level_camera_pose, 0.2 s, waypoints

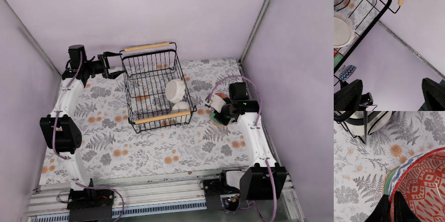R 214 810 439, -23 88 41, 56 -22 80, 5. L -220 699 640, 86 24 45, -13 -75 65, 70. Camera 1000, -1 87 49, 100 2 0
R554703360477588541556478580005 L445675410586524545487425565070

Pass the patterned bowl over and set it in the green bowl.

R562710359493593535526468591001 L444676409587525543487428568070
